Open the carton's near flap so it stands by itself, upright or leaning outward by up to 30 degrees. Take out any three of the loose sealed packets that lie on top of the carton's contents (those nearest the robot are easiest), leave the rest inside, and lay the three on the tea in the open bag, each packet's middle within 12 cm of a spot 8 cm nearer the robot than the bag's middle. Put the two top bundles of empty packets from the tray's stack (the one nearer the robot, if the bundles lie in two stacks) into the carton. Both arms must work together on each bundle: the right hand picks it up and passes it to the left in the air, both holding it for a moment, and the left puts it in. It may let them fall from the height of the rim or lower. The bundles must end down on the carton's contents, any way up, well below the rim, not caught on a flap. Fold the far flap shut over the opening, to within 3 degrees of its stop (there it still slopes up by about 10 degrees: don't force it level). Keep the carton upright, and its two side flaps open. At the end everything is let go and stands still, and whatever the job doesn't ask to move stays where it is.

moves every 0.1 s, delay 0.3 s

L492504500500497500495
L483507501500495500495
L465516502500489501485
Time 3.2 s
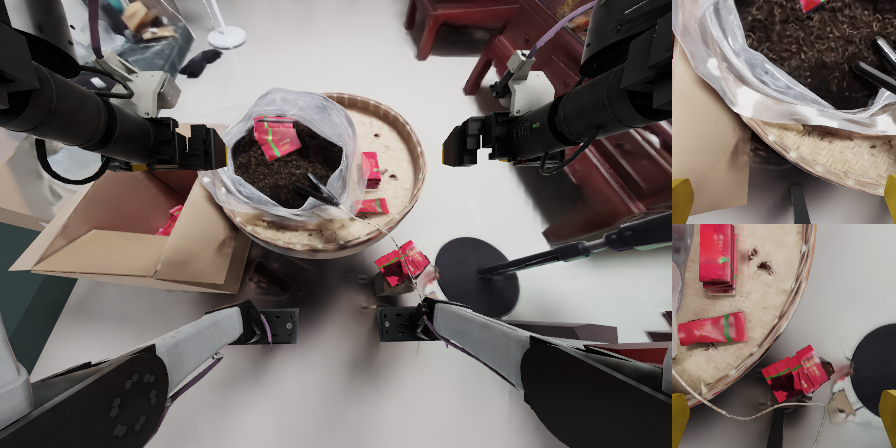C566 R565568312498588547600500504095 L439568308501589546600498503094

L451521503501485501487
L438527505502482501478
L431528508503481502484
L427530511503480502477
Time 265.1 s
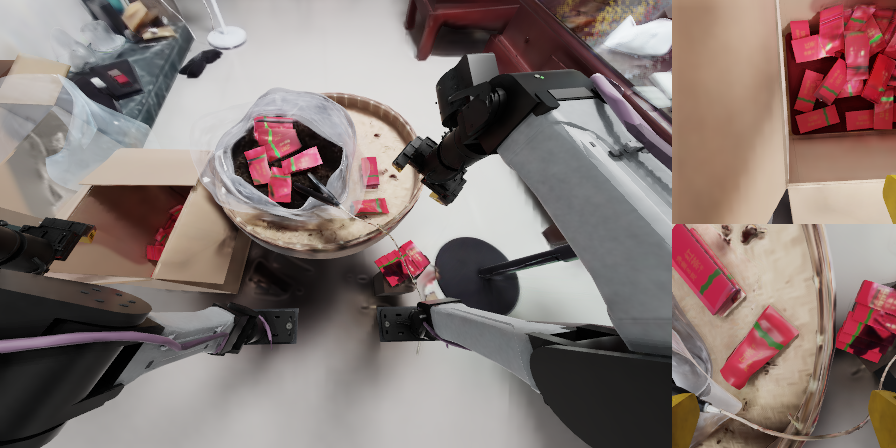C566 R549592316502594533577520439084 L368600273460592504510500599093

L500467486
L503452491500502500500
L509458512500510500500
L515477526499517498500
L518500522498515495500
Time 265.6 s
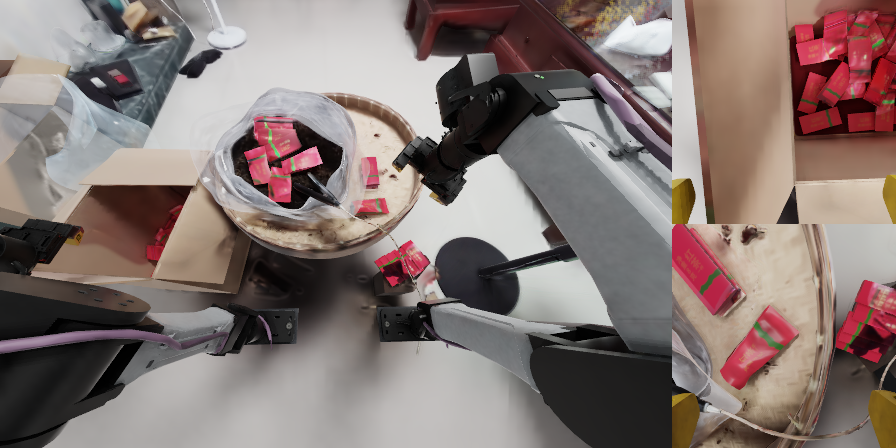C566 R549592316502594533577520439084 L366594270459591504509500600093

L517508528498518495500
L513506531499519498500
L509504526500516499500
L509503531501518500500
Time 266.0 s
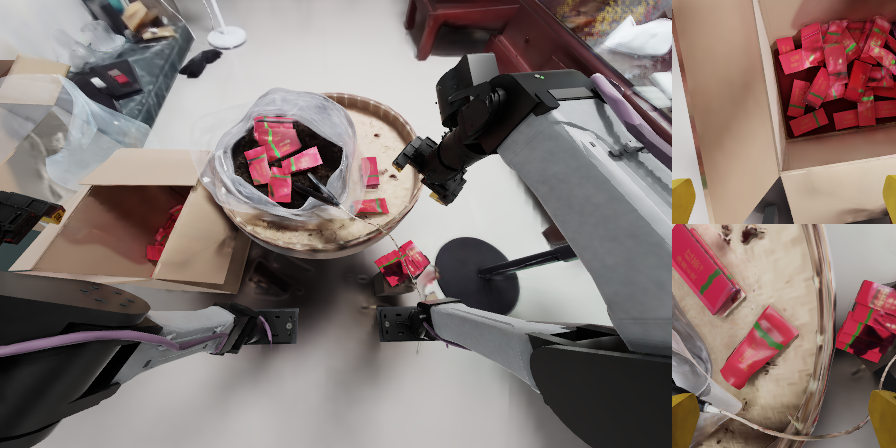C566 R549592316502594533577520439084 L369584277458590509521500598093

L508502535501520501500
L504501528501517502500
L505500534502519502500
L504499537503520503500
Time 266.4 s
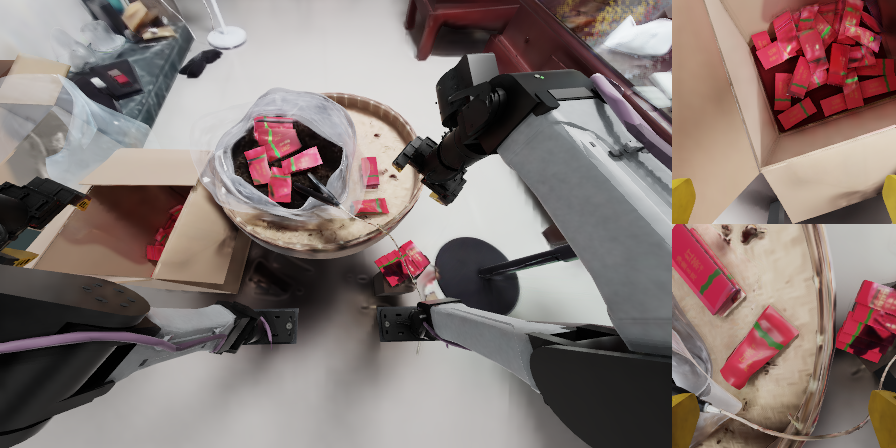C566 R549592316502594533577520439084 L373586286462591515537500593093

L502498530503516503500
L504498533503517503500
L504498531503517503500
L503498532503517503500
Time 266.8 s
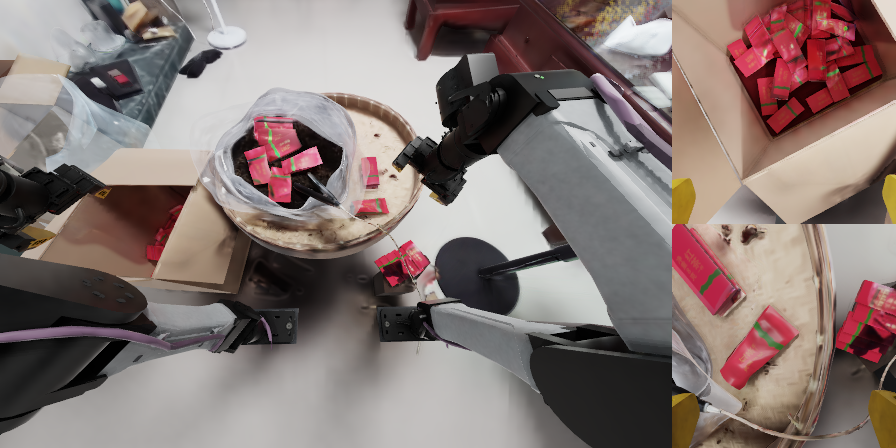C566 R549592316502594533577520439084 L376587295465591522553500585093

L502498523502513503500
L501498519502511502500
L500497517502510502500
L500497518503510502500
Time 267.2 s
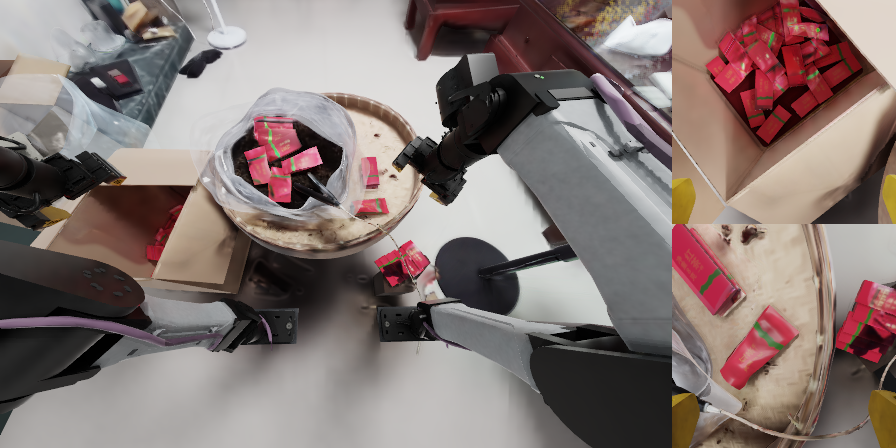C566 R549592316502594533577520439084 L378587304468591528565500576093

L501499517503510502500
L501499514502508502500
L501498514502508502500
L500498514502507501500
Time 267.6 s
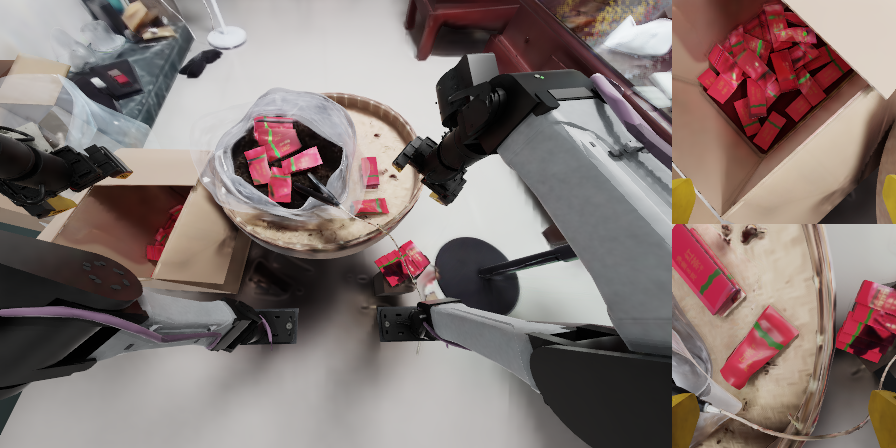C566 R549592316502594533577520439084 L379587308470590531571500570093

L500498513503507501500
L500498511502506501500
L500499508502505501500
L499498506502504501500
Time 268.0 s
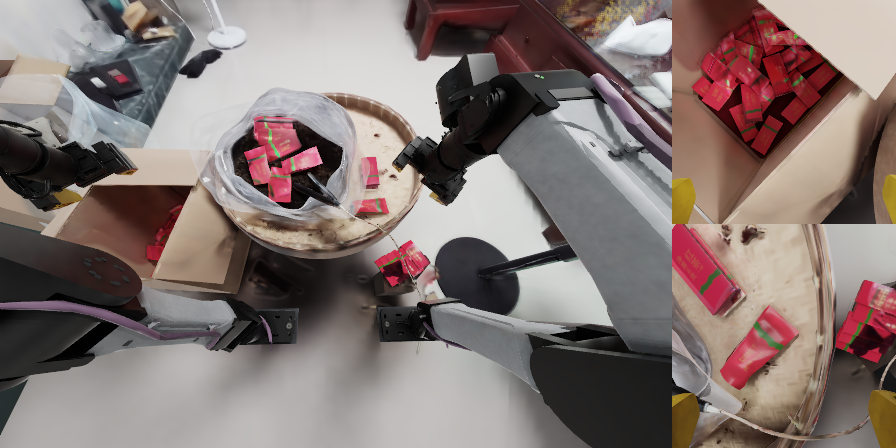C566 R549592316502594533577520439084 L380587311471590533575500566093

L499499504502503501500
L498498503502503501500
L498499503502503501500
L498499503
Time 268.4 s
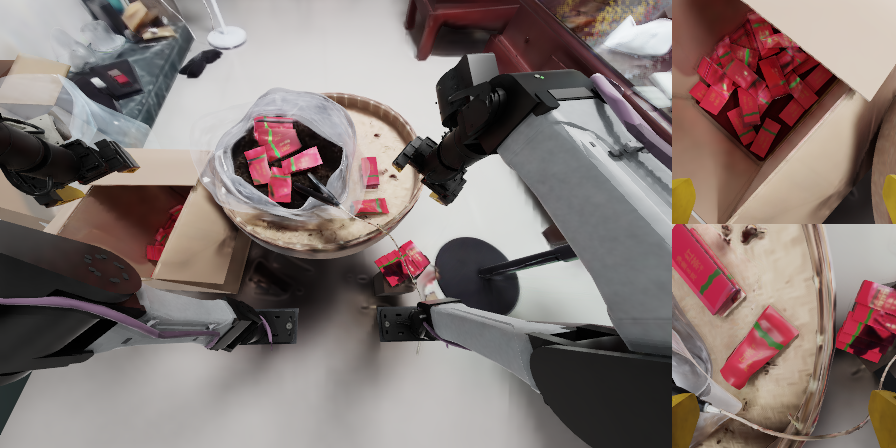C566 R549592316502594533577520439084 L380587313472590534577500564093

L499499502
hold
hold
hold
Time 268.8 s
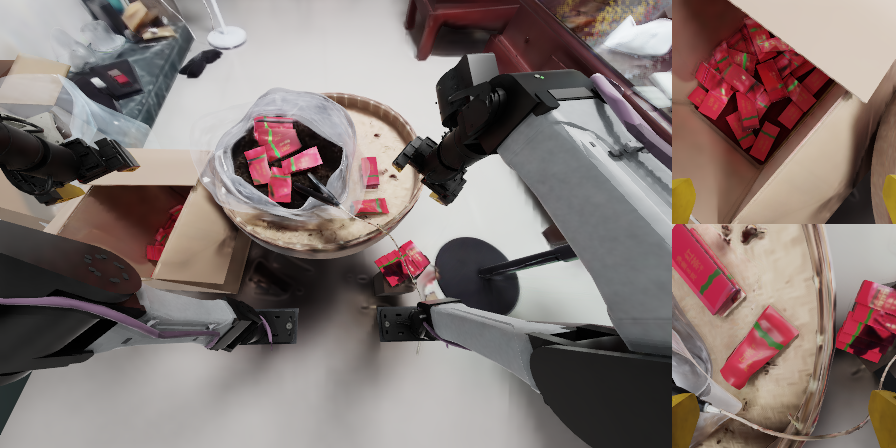C566 R549592316502594533577520439084 L380587314472589536578500562093

hold
hold
hold
hold
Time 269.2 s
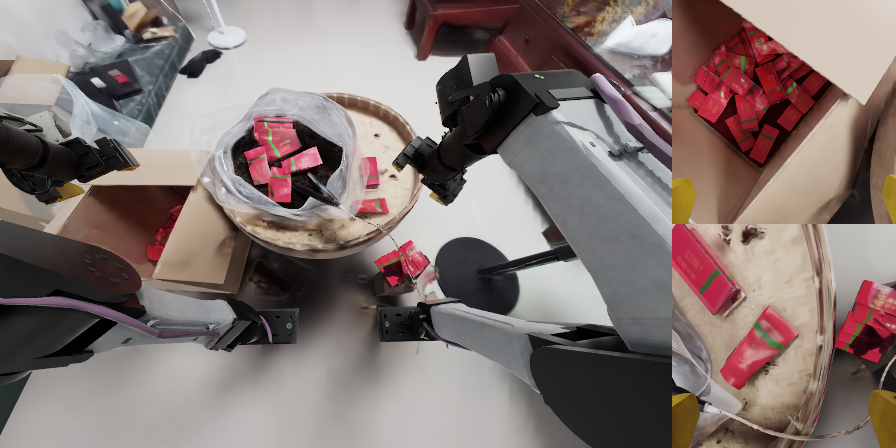C566 R549592316502594533577520439084 L380587314472589536579500561093

hold
hold
hold
hold
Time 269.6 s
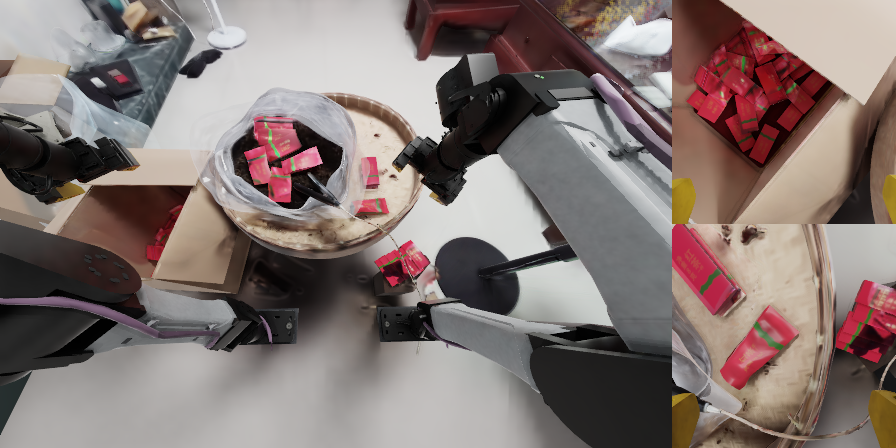C566 R549592316502594533577520439084 L380587314472589536579500561093

hold
hold
hold
hold
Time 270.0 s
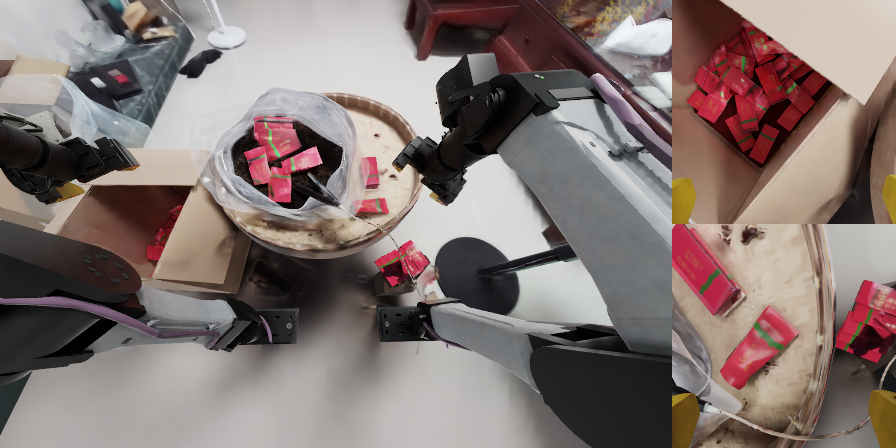C566 R549592316502594533577520439084 L380587314472589536579500561093

done
